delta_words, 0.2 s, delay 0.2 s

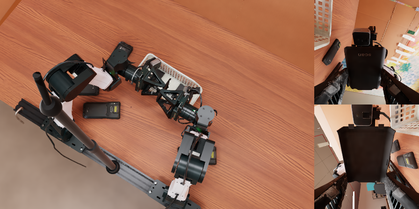R 20 1210 385, -86 0 51, -13 97 -22, 59. L 16 1217 420, 87 0 -50, 13 -97 22, 59. Camera 1394, 0 96 28, 100 0 0

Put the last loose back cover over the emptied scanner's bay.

R down 1 tipaway 0 open 22 L away 1 tipaway 0 close 7
